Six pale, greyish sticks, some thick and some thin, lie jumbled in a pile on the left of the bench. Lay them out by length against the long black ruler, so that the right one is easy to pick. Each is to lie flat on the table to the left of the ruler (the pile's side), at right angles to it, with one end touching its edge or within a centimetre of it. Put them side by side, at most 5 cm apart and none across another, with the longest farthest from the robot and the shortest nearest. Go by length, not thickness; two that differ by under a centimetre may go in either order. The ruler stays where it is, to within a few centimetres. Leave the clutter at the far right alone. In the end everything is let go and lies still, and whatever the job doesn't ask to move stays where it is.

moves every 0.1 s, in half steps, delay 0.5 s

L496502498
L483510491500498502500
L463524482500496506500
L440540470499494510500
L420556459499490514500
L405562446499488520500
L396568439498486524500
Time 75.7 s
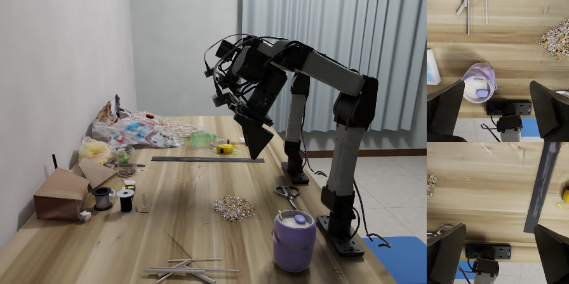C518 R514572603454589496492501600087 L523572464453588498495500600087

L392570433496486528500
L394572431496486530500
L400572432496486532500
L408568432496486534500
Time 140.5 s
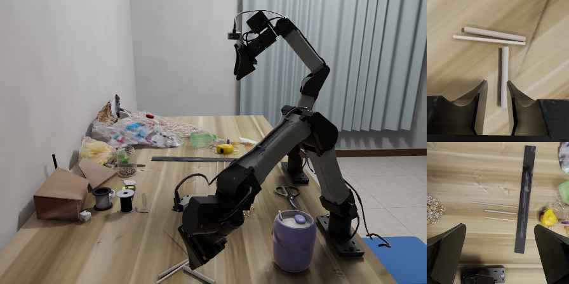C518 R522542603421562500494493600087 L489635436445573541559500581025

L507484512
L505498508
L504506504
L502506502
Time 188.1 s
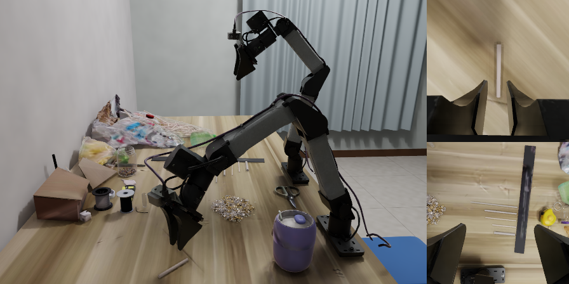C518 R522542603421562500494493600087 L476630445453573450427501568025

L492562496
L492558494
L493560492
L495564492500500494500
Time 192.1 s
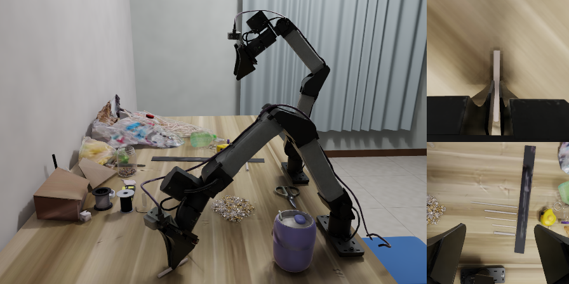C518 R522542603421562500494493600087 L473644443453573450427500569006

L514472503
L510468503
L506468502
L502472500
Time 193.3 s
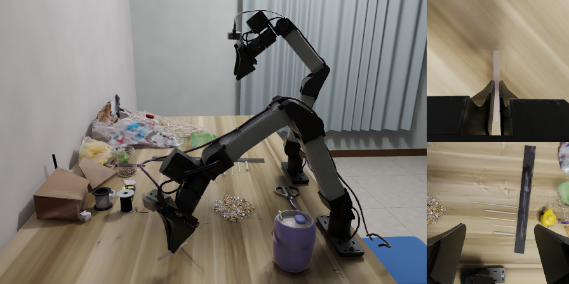C518 R522542603421562500494493600087 L473631443453573450427500569006

L498504500
L500504500
L500504500
L500506500
L500506500
L500506500
L500504500
L500504500
L500504500
L495506510500502498494
L484506537500514498494
L467506582500528496494
L449510637502548494494
L437512696503570490494
L445522743503586486494
L465528776503598482494
L491530806501608482494
L507528713501578484494
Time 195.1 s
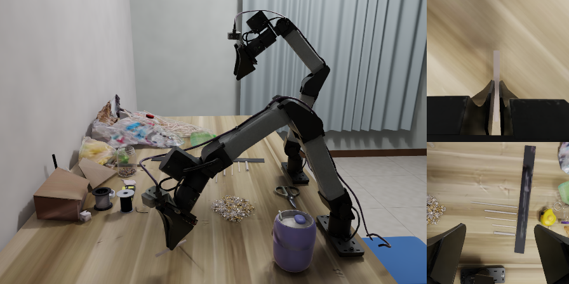C518 R522542603421562500494493600087 L471630448450572452431500573006

L532528726499584486494
L558526754497594488494
L550526696497574490494
L587526748499590490494
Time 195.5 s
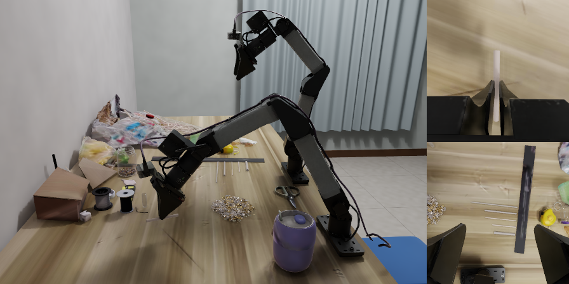C518 R522542603421562500494493600087 L460629487435573479469500595006

L623526766497602490494
L596524692497576492494
L637524715496588494494
L673526719496596494494
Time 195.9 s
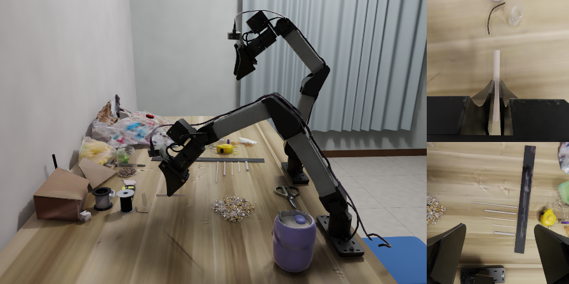C518 R522542603421562500494493600087 L463629525435575508513501599006

L630524659498574494494
L666524671498582494494
L692526662498586494494
L712522664500590498494
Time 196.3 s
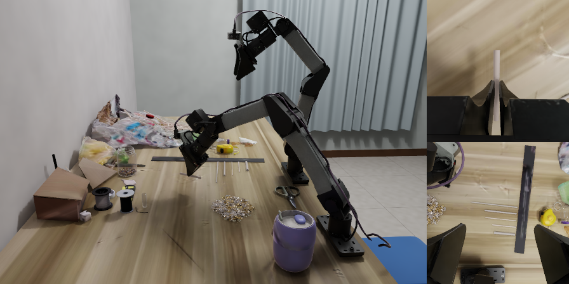C518 R522542603421562500494493600087 L479629565446576537556500583006

L727524651500590498494
L711524620500580496494
L659524578500562496494
L598524540498542496494
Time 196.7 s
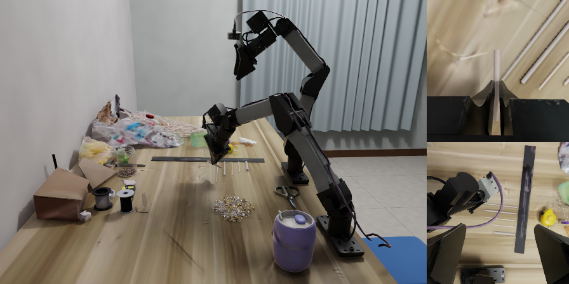C518 R522542603421562500494493600087 L502629594465575556585500553006

L545526513496522496494
L518526501496512496494
L514526499494508496494
L514526499494508494494
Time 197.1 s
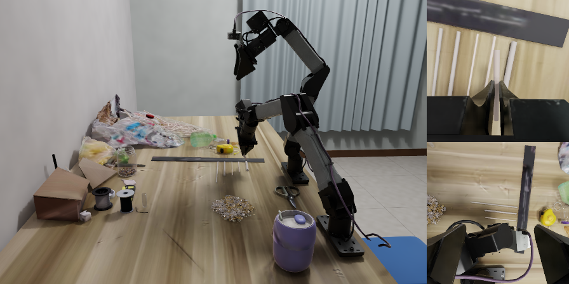C518 R522542603421562500494493600087 L537628619491573568599501511006

L514526499494506494494
L514528499496506494494
L512526497496504496494
L508518497496504496494
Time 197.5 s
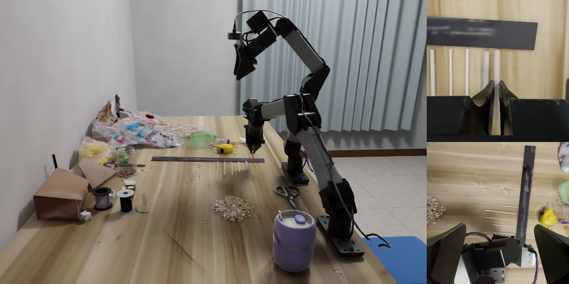C518 R522542603421562500494493600087 L544628622498573569600502501006

L506512496
L504510496
L502504498
hold
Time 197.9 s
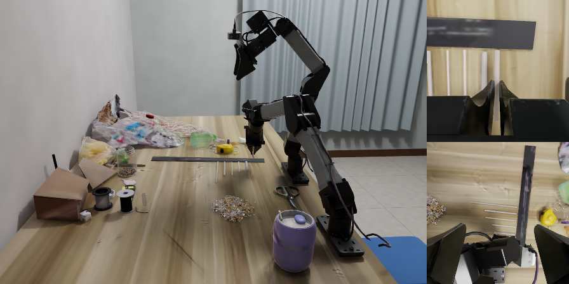C518 R522542603421562500494493600087 L544629622500573568600501499006

hold
L502518500
L504532502
L504542502
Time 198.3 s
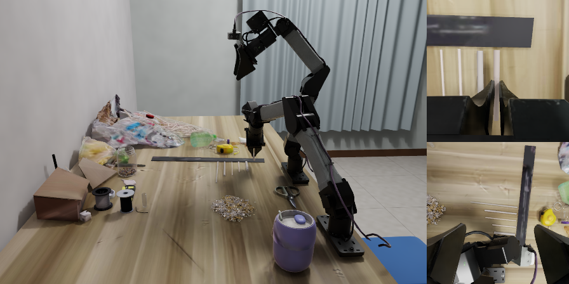C518 R522542603421562500494493600087 L545631622503574567600499497006

L502544506
L499536510506500502494
L499524514508500504494
L499516518510500505494
L499514518510500505494
L499516516508500504494
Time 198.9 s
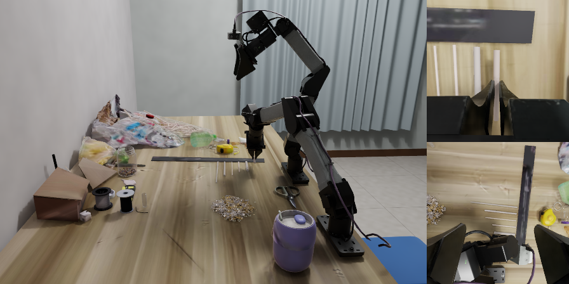C518 R522542603421562500494493600087 L546636621503576565600498497006

L499520514508500503494
L499516514506500502494
L501510512506500502494
L501504514506500502494
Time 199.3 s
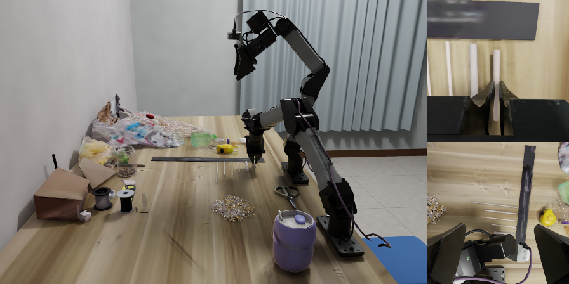C518 R522542603421562500494493600087 L546640620504576565600498497006

L501500514508500503494
L501500512508500503494
L501500512506500502494
L501498510
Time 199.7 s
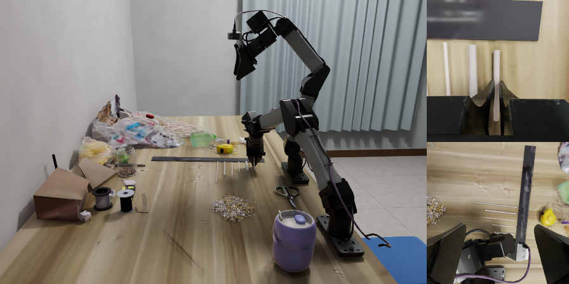C518 R522542603421562500494493600087 L546642621503576565600498497006

L502498506
L502498506
hold
hold
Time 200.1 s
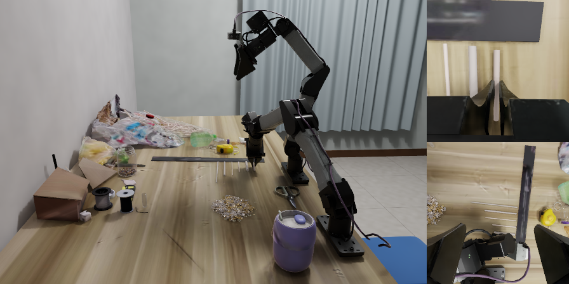C518 R522542603421562500494493600087 L546643621503575566600498497006

hold
hold
hold
hold
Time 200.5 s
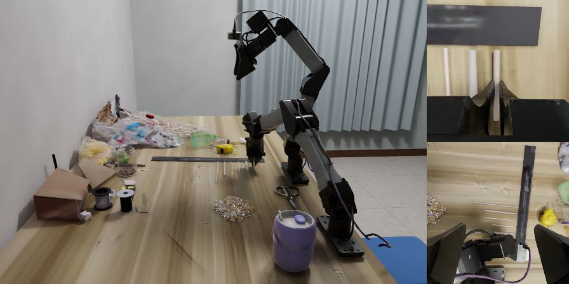C518 R522542603421562500494493600087 L546642622503574567600499497006

hold
L498498500500500500518
L498498500500500500518
L498498500500500502515
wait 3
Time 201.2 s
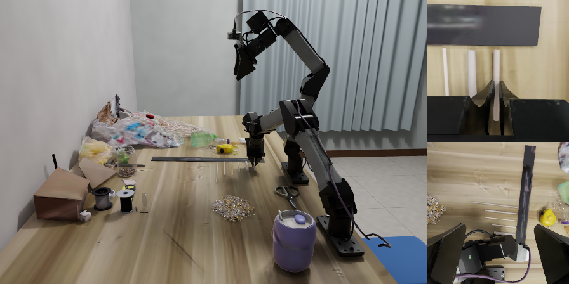C518 R522542603421562500494493600087 L546643622503574567600499497007

hold
L498468494
L497440488
L498398466
L497358446
L495362454
L494384466508500503500
L494436472
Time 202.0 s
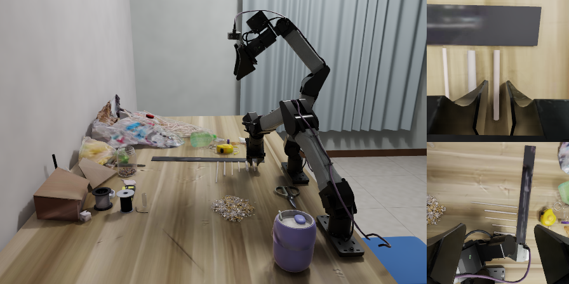C518 R522542603421562500494493600087 L546643622503574567600499497023

L496476472
L498486472
L498484474
L497480478
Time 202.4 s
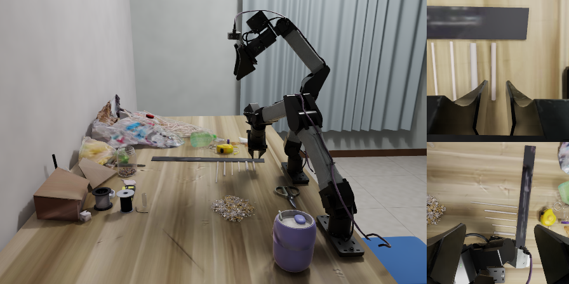C518 R522542603421562500494493600087 L547630619503574568600499496023

L499474488
L502470498
L504478502
L504494502
